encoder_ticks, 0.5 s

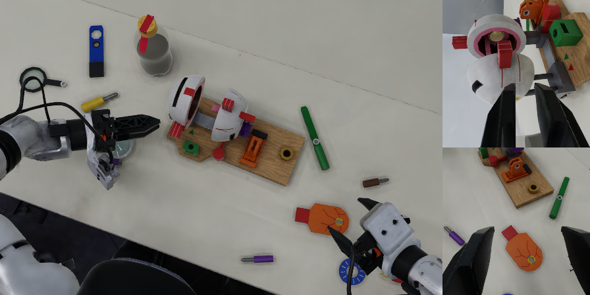R joints -42 -108 71 -11 75 -15 44, 246 -200 132, 41 71 -57, 86 -51 -1, 57. L joints -71 77 -109 15 30 -33 50, 300 135 88, 49 -84 -23, -13 20 -97, 15. Camera 84 -55 941, 24 8 -97, 31 -95 0
1574,822,2859,1922,2898,1879,2550,57,1242,2920,811,2218,2393,1668,2616,15

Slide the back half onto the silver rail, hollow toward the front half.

1574,822,2859,1922,2898,1879,2550,57,1134,2920,788,2203,2230,1665,2254,0
